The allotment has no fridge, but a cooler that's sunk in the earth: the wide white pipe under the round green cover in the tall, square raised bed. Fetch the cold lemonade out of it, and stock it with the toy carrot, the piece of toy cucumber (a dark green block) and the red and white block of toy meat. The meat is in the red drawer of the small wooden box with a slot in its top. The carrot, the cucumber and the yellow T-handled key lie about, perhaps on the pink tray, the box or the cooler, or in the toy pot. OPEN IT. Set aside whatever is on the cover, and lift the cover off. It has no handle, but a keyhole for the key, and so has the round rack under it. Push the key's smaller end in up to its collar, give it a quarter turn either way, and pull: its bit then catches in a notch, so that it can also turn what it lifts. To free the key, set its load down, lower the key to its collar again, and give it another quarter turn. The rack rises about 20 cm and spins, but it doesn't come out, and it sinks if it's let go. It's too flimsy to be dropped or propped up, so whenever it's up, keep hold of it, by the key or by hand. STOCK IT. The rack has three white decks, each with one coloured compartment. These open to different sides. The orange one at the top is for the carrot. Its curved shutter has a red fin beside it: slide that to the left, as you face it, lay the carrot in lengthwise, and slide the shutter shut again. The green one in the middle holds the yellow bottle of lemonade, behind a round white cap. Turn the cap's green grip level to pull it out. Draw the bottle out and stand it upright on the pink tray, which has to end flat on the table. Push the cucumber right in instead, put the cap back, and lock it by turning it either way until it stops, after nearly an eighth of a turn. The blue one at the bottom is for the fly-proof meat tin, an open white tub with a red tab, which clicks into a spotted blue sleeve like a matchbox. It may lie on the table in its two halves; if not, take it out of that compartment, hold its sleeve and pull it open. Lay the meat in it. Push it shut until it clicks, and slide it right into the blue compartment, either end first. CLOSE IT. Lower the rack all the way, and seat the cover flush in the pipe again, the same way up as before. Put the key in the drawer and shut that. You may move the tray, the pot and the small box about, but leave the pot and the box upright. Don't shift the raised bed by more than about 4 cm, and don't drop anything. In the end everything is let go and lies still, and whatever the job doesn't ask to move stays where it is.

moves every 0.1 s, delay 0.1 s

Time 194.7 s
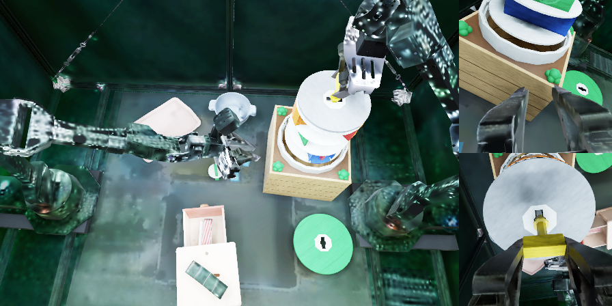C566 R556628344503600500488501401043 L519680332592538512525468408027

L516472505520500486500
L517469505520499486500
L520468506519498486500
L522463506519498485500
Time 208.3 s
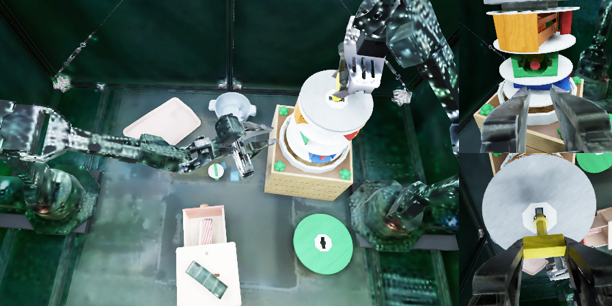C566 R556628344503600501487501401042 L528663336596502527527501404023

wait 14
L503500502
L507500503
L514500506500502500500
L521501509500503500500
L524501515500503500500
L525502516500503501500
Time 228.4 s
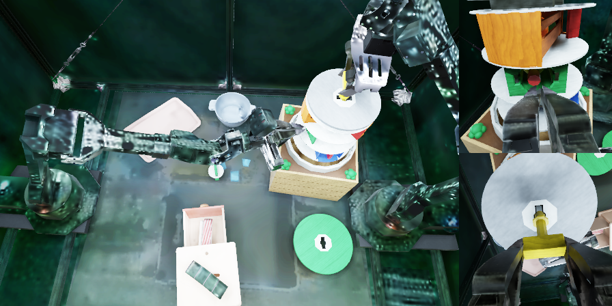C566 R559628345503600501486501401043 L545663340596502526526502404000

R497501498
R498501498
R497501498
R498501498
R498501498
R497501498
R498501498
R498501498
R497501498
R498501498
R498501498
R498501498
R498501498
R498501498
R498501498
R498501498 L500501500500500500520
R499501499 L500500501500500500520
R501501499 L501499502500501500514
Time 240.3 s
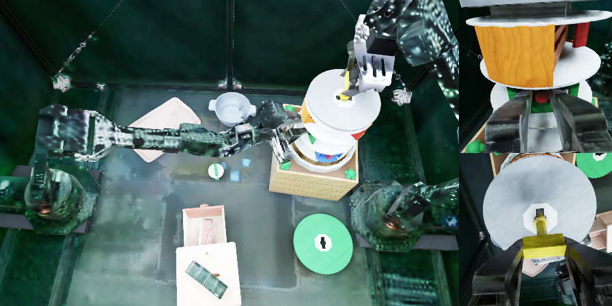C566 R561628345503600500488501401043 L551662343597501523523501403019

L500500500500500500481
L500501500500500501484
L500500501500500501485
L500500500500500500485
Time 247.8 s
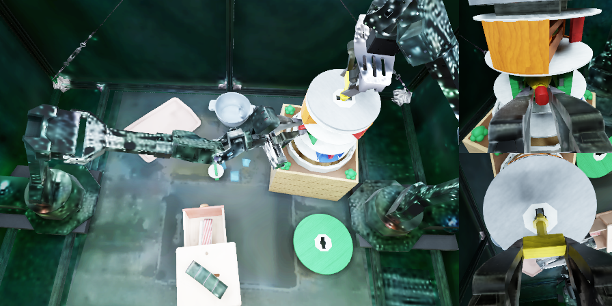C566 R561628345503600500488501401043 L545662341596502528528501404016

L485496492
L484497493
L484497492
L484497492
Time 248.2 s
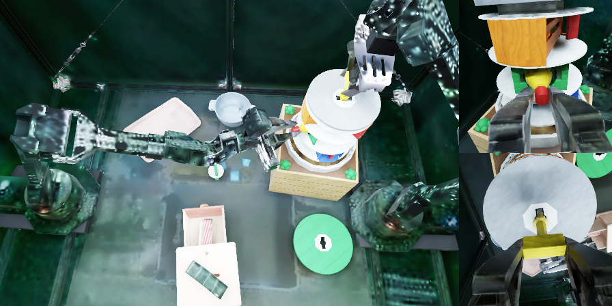C566 R561628345503600500488501401043 L541662340596503528528502404016

L483496492
L483497492
L483496493
L483497492
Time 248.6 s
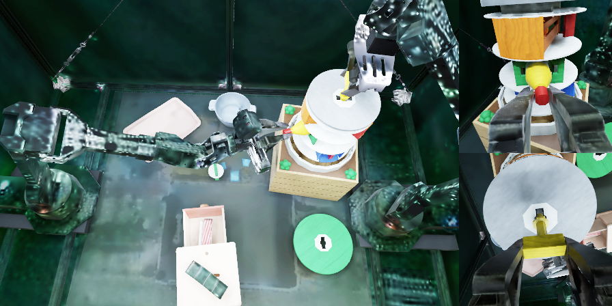C566 R561628345503600500488501401043 L535662338596503528528502404016

L484496491
L483497492
L484497492
L484497491
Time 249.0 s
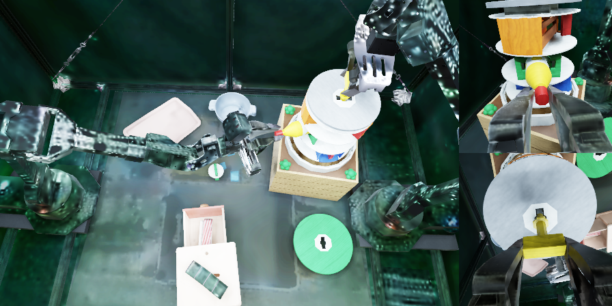C566 R561628345503600500488501401043 L531661337596503529528502404016

L483498492
L483498491
L482499492
L483500491
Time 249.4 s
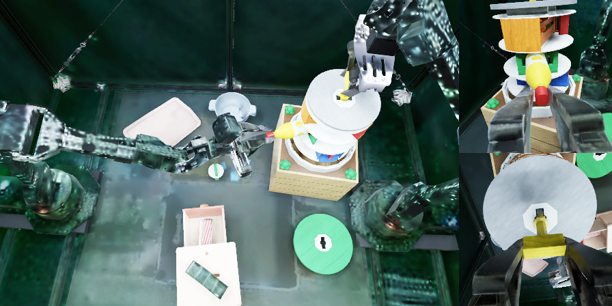C566 R561628345503600500488501401043 L525661335596502529528502404016

L486499493
L488501492
L489501493
L489501493
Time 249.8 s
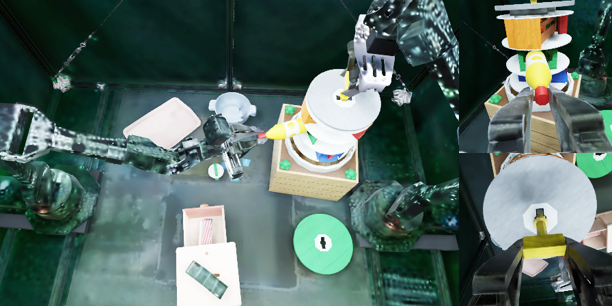C566 R561628345503600500488501401043 L521660334596502529529502404016

L491501492
L492502494
L493503493
L492503493
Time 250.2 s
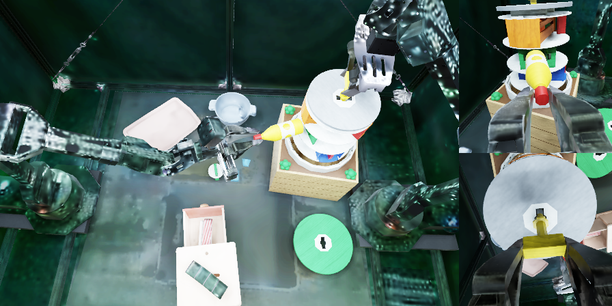C566 R561628345503600500488501401043 L519660333596502529529502404016

L494502495
L496502495
L498503496
L498503496
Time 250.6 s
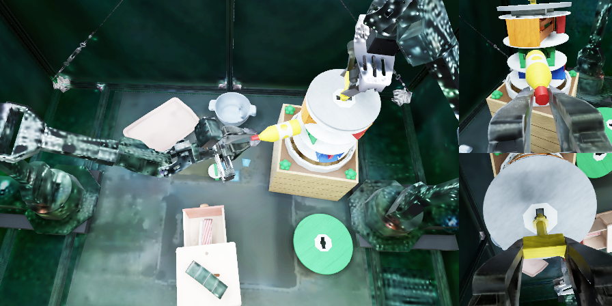C566 R561628345503600500488501401043 L517660333596502529529502404016

L498503496
L498502496
L499501497
L499501498
L499502498
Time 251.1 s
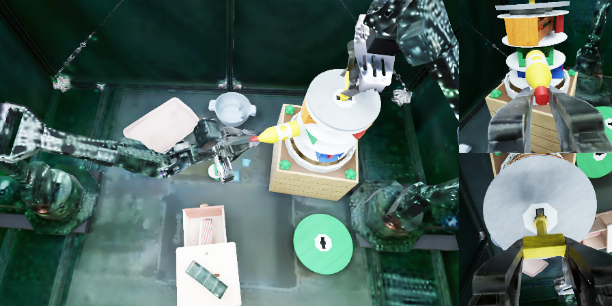C566 R561628345503600500488501401043 L517660332596502528528502404016

hold
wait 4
L493503503499501502490
L486506504499501505490
L476510510498502511490
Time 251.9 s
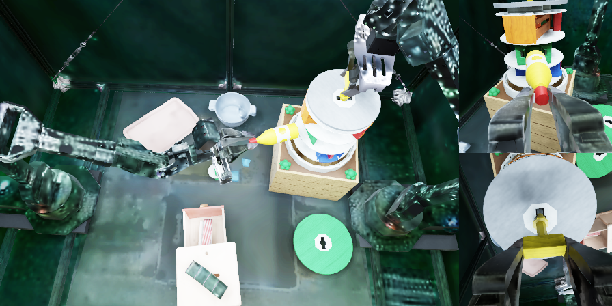C566 R561628345503600500488501401043 L515661331596504527527501404016

L468513516498502514490
L470513517499501513490
L469514516499501514490
L467517516498502517490
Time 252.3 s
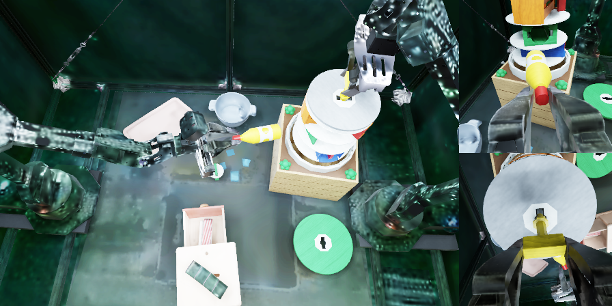C566 R561628345503600500488501401043 L506664335596517524524503403016

L469517516498502516490
L468519519497502516490
L467520519497502518490
L473517517498501515490
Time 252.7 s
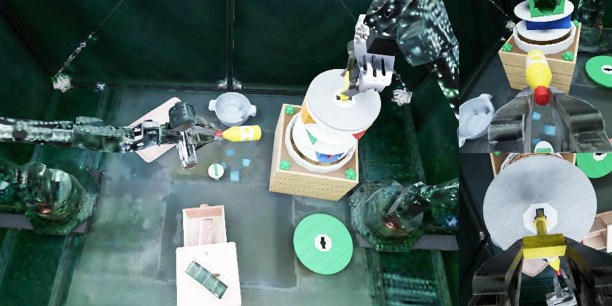C566 R561628345503600500488501401043 L495668340591535520520505402016

L473519519498502516490
L471520519497503518490
L476517517496501514490
L477515520496501515490
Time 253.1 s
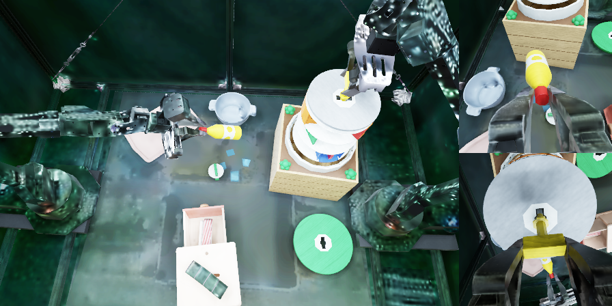C566 R561628345503600500488501401043 L485674346583553517516507401016

L475516521497503517490
L481511521498502514490
L481512523497502514490
L479515524497503517490
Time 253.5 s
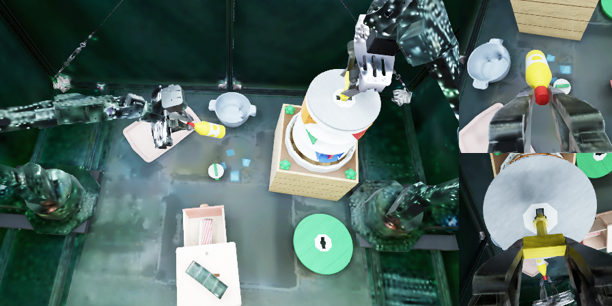C566 R561628345503600500488501401043 L477679352573567513512507401016

L484513522497502514490
L484515524497502515490
L483518527496503518490
L487515522497502514490
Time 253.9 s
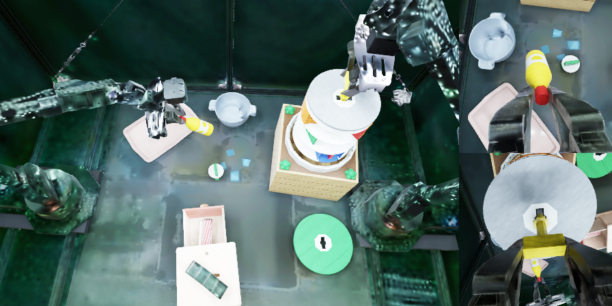C566 R561628345503600500488501401043 L470683359559580510507507400016

L487515526496502515490
L487516529496503518490
L484520536496503522490
L484521538496504523490
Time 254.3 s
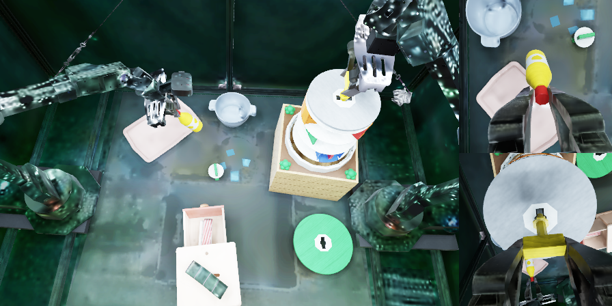C566 R561628345503600500488501401043 L465688368542591506502505400016

L487520537495503521490
L490517534496503519490
L492515528496502515490
L495512523497502512490
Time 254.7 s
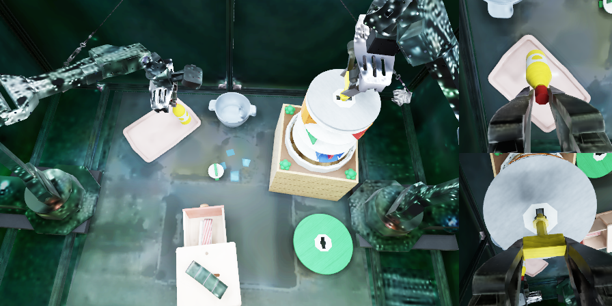C566 R561628345503600500488501401043 L461694379518598502498502400016

L497510520497502510490
L498508517498502508490
L498507514498501507490
L499505513498500505490
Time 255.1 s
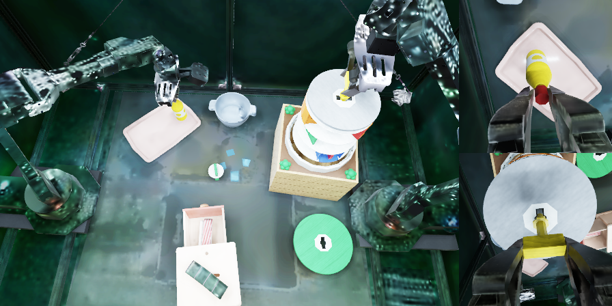C566 R561628345503600500488501401043 L461697385506600500495500400016

L498504511498500504490
L498504511498500504490
L499504511499501504490
L499505510499501504490
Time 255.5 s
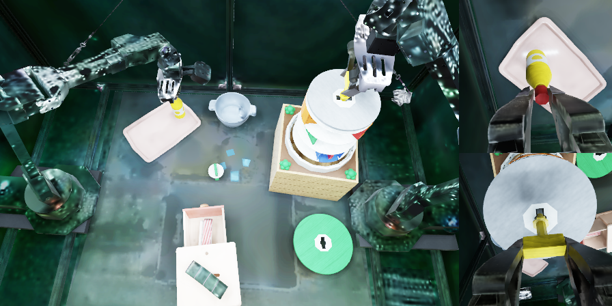C566 R561628345503600500488501401043 L460698388501600499495499400016

L500503508
L500502505
L500501504
L500501503
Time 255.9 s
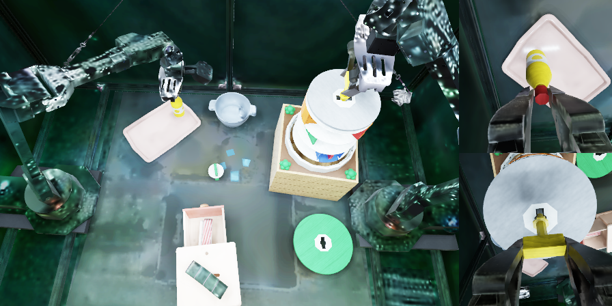C566 R561628345503600500488501401043 L460699389498600499494499400016

L500501503
L499501502
hold
hold
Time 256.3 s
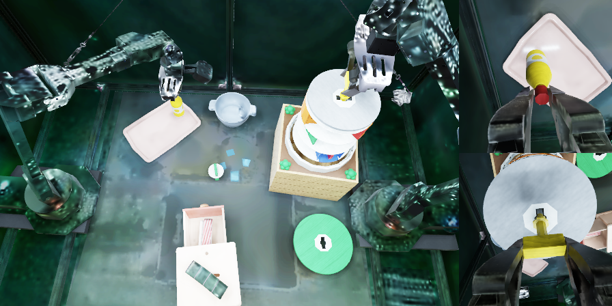C566 R561628345503600500488501401043 L460699390497600499494499400016

hold
L501502500
L500503499
L500507499
L500511499
L498510499
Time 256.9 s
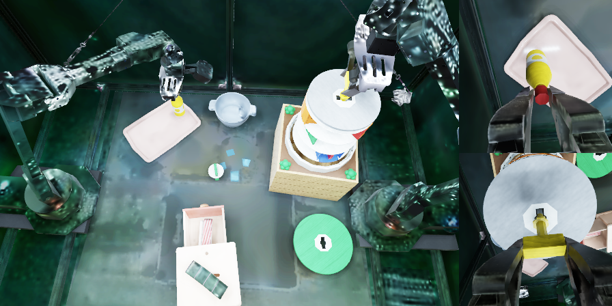C566 R561628345503600500488501401043 L461700391498600499494499400016

L498510497
L498511497499500502490
L498511498
L498510497
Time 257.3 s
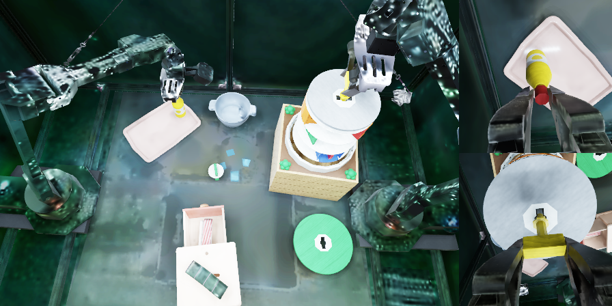C566 R561628345503600500488501401043 L461703391498600499494499400016

L498510497
L498509497
L498508497
L498506497
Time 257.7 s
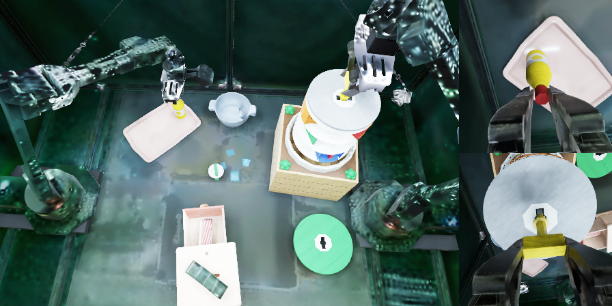C566 R561628345503600500488501401043 L461704391498600499494499400016

L498504496
L498504497
L498504497
L498504497500500501525
L498504497500500501525
L499503497500500501520
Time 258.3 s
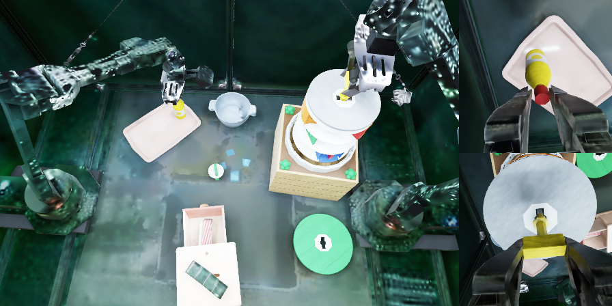C566 R561628345503600500488501401043 L460706390497600499494499400028

hold
hold
hold
hold
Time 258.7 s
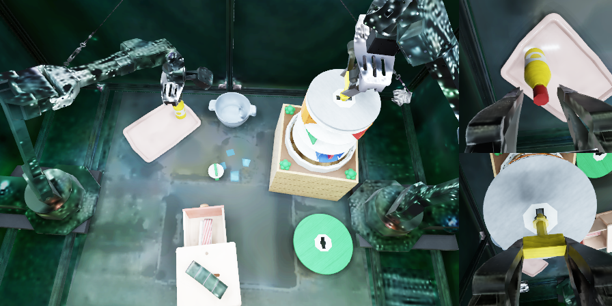C566 R561628345503600500488501401043 L460706390496600499494498400040

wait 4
L500494500
L500489500
L502478499501500499500
L506466500504500497500
L514462496509500493512
L521463492513500490512
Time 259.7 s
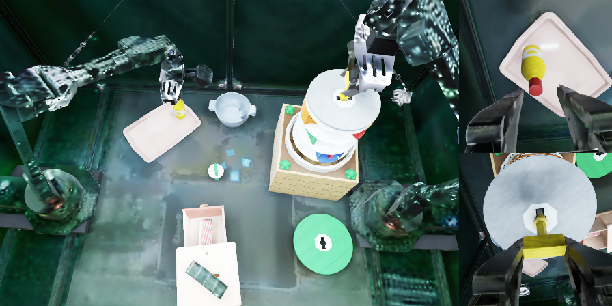C566 R561628345503600500488501401043 L460701389497600500495500400042

L526468487516500487507
L527474482517501486500
L526478480517501484500
L527480478516501483500
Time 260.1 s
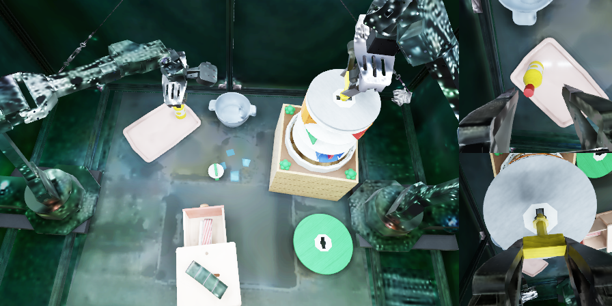C566 R561628345503600500488501401043 L469691383512598518497518402051

L525482474514502482500
L524484471512503481500
L516490480508503487500
L514493477506504488500
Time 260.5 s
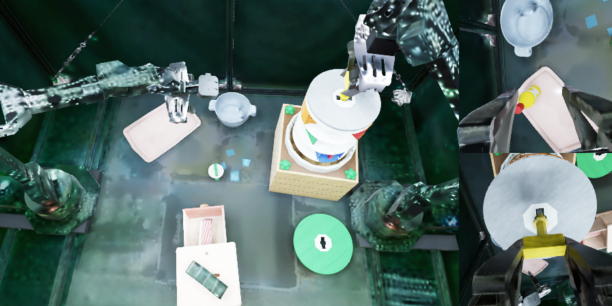C566 R561628345503600500488501401043 L477685373534589531500533405051

L514495473505504486500
L514494474505504487500
L513496470503506487500
L511498466502507487500
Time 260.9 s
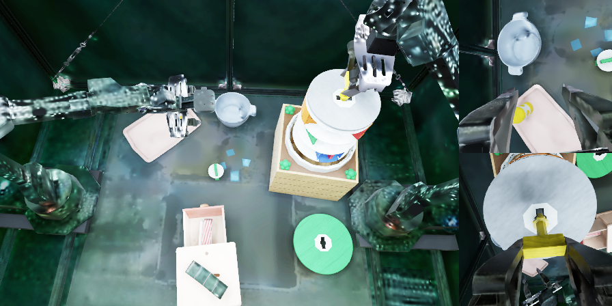C566 R561628345503600500488501401043 L481683363549581533501537407051

L510497467502506487500
L509500463500507488500
L508502461499509489500
L507502460499509489500
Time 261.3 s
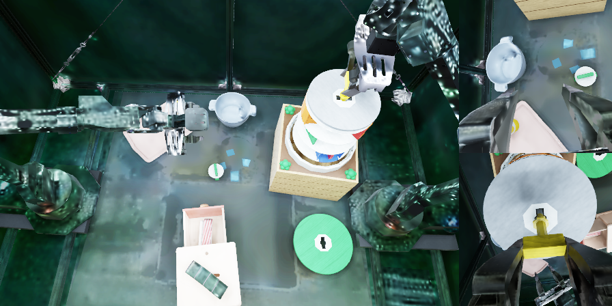C566 R561628345503600500488501401043 L483683351563572528500537407051

L505503459498509489500
L504504458497510490500
L503504458496511490500
L502503472497507494500
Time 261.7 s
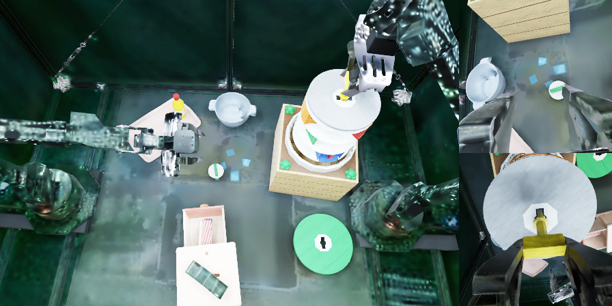C566 R561628345503600500488501401043 L484684336575564518494533406051

L501504472497507495500
L499506467496508495500
L500507459495510494500
L500506470496508496500
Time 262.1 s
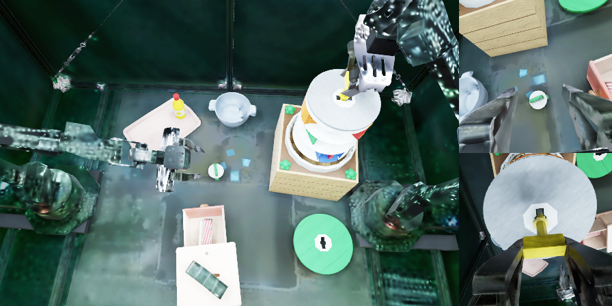C566 R561628345503600500488501401043 L483685324580559507487529405051

L499506471496508496500
L496507468495509496500
L496507459493511495500
L497506470495508497500
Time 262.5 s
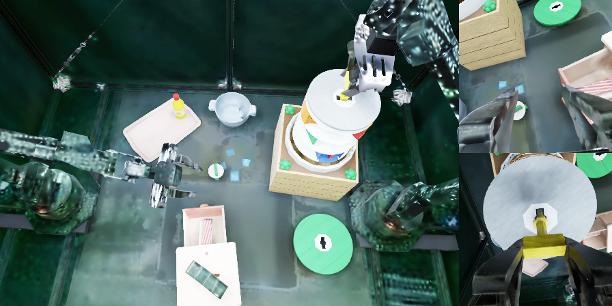C566 R561628345503600500488501401043 L482686313584554495478524405051

L497507471495508498500
L496507468495510498500
L494508459494512498500
L495508470496509499500
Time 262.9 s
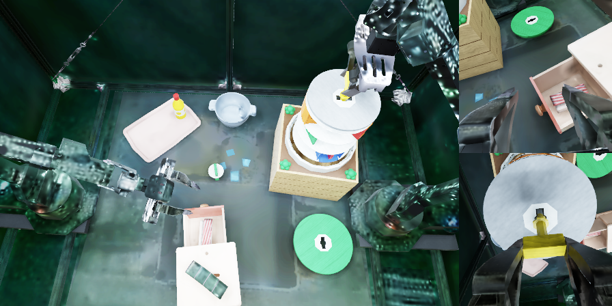C566 R561628345503600500488501401043 L480687301585550482469518407051

L494509470495509500500
L493510467494510500500
L492512460493512500500
L495509470495509500500
